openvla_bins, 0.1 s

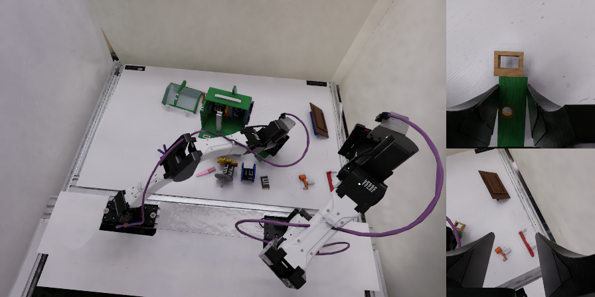R 401 -8 676, 44 -51 74, 88 41 -25, 60. L 216 -15 997, 54 -12 83, 68 65 -35, 38. Camera 922, 2 -47 -88

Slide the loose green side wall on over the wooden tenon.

123 128 128 131 129 120 174 126 124 117 122 129 122 0
